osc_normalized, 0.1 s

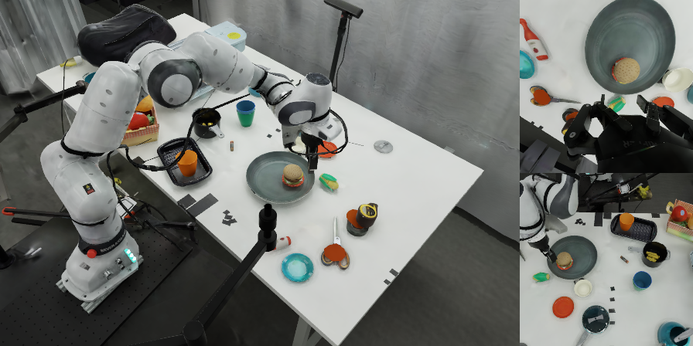R 606 -314 121, 0 -2 -100, 80 60 -1, 74. Camera -273 -717 1110, 56 39 -74, 57 -82 0

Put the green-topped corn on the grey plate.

[0.026, -0.047, -0.004, 0.000, 0.000, -0.115, -0.68]
